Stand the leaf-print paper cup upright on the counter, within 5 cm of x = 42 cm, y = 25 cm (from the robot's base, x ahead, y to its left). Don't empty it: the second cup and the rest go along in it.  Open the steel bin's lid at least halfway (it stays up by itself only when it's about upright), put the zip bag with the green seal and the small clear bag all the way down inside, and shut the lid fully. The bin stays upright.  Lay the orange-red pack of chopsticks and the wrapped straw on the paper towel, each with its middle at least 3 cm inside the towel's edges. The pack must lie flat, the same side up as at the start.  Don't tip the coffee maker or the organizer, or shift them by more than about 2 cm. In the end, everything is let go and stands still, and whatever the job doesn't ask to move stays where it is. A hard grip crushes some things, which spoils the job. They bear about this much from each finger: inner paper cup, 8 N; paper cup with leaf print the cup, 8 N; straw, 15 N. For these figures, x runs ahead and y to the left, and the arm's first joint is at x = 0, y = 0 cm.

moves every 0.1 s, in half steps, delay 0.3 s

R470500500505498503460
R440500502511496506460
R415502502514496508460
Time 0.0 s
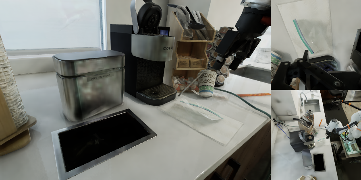C525 R571529354481597514413490452089e647432251

R399504502516496509460
R393504504516496509460
R394502506516496509460
R394500511519496508460
R392498514519496508463
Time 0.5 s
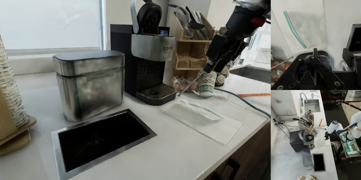C525 R558529354477595521415490448047e645432253

R394498515519496508472
R391498516518496510482
R391498516518496510491
R393498517518496510500
R393498517518496510500
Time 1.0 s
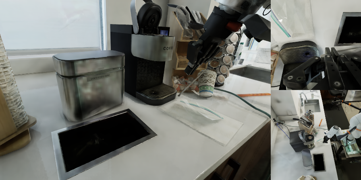C525 R540530353471591530417492444000e638431259

R392498519518496510500
R394498520516496509500
R391498521516496509500
R388496522517496511500
R388496522517496511500
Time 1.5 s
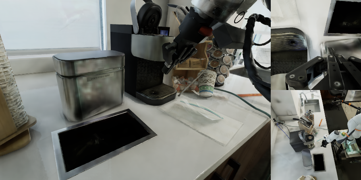C525 R522530353466586539420495441000e630432266

R388498519516496513500
R386498518514496512500
R390496518514496512500
R412496516509496509500
R423496513509496509500
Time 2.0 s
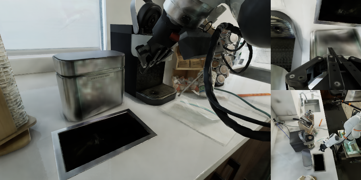C525 R505530354461579547422499438000e623434276

R433494511508498507500
R440494511508498507500
R448494513507500504500
R456494515507500504500
R465494515508502502500
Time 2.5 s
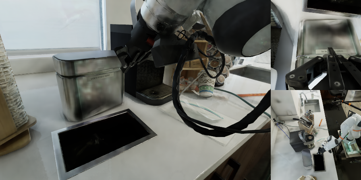C525 R492530354456575550424498435000e617437284

R467494514506502501500
R470496513506502501500
R472494514506502501500
R475496514506502501500
R481496515
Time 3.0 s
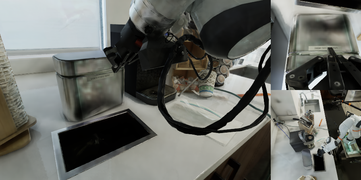C525 R486530355454573551425498434000e614439287

R486496513
R491494513
R492494511
R493494512
R494494511
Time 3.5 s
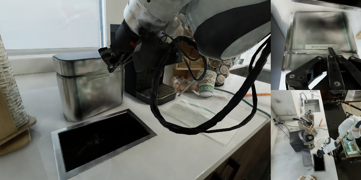C525 R484531355453572552425499434000e612440288

R495494509
R494496506
R498498504
hold
hold
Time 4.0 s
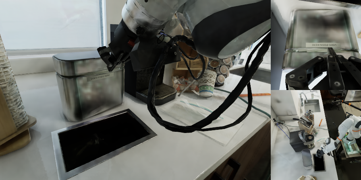C525 R483530356454571553424500435000e612441288

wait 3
R483500523
R465502547
R455502558
R453506558500500500500
R462508541
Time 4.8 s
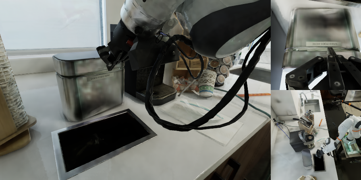C525 R482529358454571554424500435000e610442290

R474506522
R483502511
R489496503
R494494503
R495496502
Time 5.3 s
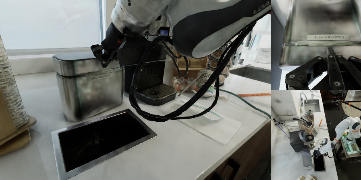C525 R477530366454570555423499436000e607446294

R496488503
R497482501
R497474501
R497468501
R496458503
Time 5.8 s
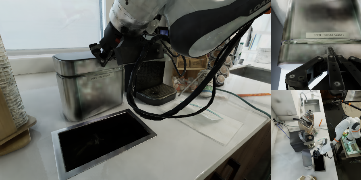C525 R476529366454570555423499436000e606446295

R493448508
R486432517
R481418526
R474410536
R466408545
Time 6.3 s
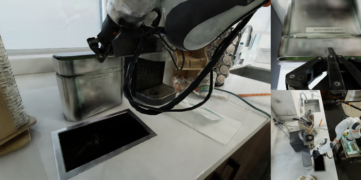C525 R474524368454570554423499436000e606446295

R457418554
R446430562
R441452563496496500500
R443470560496494500500
R446482553496494500500
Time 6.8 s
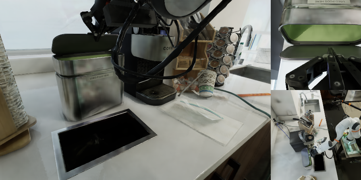C525 R469508375455569556422501437000e604448296

R456492535496494500500
R460494528496494500500
R465494522496494500500
R469492520496496500500
R474492518496496500500
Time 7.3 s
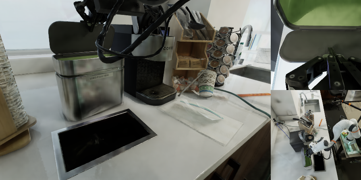C525 R462504384455569556422501437000e599454301

R475494516496496500500
R478494515496494500500
R478494515496494500500
R480494512496494500500
R485496508496496500500
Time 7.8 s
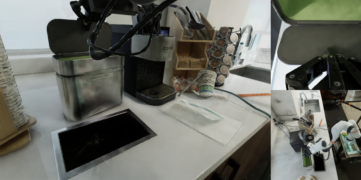C525 R459503388455570556422501437000e595459304

R489496503496496500500
R491496500496494500500
R494496499496494498500
R496496498496494498500
R496498498
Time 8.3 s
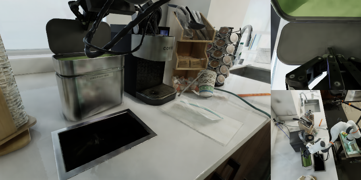C525 R457503389455570556422500437000e593462305

hold
hold
hold
hold
hold
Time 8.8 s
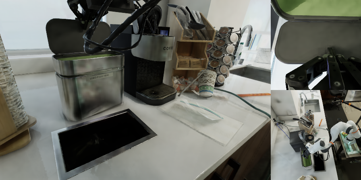C525 R456503389454571554424500435000e593462305

hold
hold
hold
hold
hold
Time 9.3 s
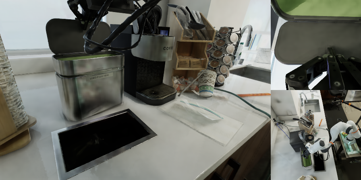C525 R456503389454571554424500435000e593462305

R522500476500500500540
R541500454500500500540
R550500445500500500540
R572500434500502500540
R588502429498504499540
R591506433496504498540
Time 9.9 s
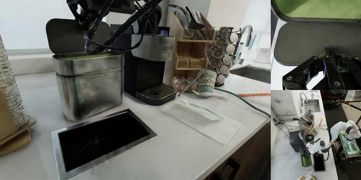C525 R457503386454571553425500434021e595460304

R603516440493504496540
R612524444491504495540
R615530451490504493531
R618534455490502490522
R620534455490502490513
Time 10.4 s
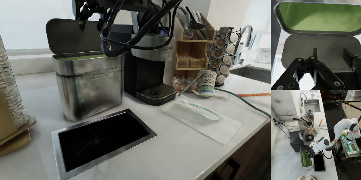C525 R466504378455574551425500434062e602450299

R619534457490500490500
R595522467493500492500
R594524469493502492500
R597526468493502492500
R607532467491502491500
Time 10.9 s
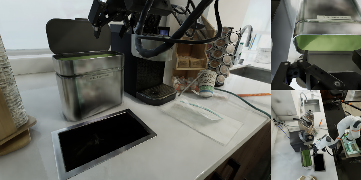C525 R484511370462582543424499434089e612442292

R589522473495502493500
R594522478495502493500
R596524477493502492500
R605532477491502491500
R612538481491504488500
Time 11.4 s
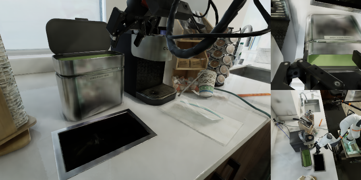C525 R495517366466586537425499434089e617438286

R618542484490504485500
R617542486490506485500
R616542492490506485500
R616544497490506485500
R614544500490506485500
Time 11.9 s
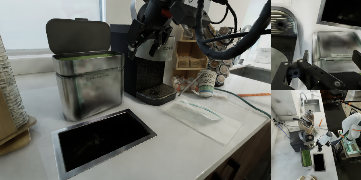C525 R509524363471591529426498433089e621435280

R611548505490506485500
R608550511489506487500
R605550511489506487500
R602552517489506487500
R599554519489508487500
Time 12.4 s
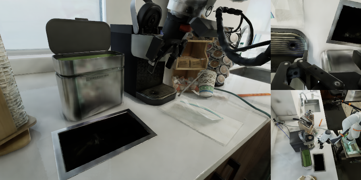C525 R526536362481596520425498434089e624434278

R593558521489508487500
R568542516491506491500
R565546519491506491500
R568550521490506490500
R574556524488506489500
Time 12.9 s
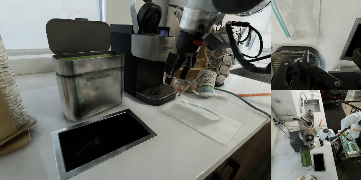C525 R541546365489599512424499435089e625434280

R565546524491506491500
R560542523493504492500
R553536520495504493500
R551530519496504491500
R547526518498504492500
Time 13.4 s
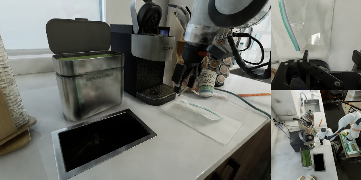C525 R550555368493600505423498436089e625436285

R542522518498504492500
R538518518499504493500
R535514519499504493500
R533512518499504493500
R532512520499504493500
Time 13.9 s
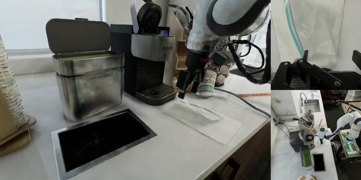C525 R555560369496600501423498436089e625437289

R532510520499504493500
R528506520501502494500
R524504520
R520500518
R518498517
